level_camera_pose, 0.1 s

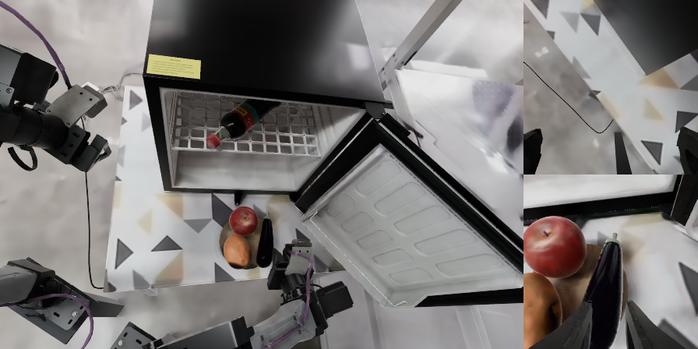R 219 752 151, -12 57 81, 99 13 5, 23. L -230 559 316, 25 88 41, 86 -1 -51, 90. Camera 871, 20 88 44, 98 -22 0
R555688288488557581599513505023 L443640329525588541586499449090

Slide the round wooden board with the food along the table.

R560694291482553583598511514022
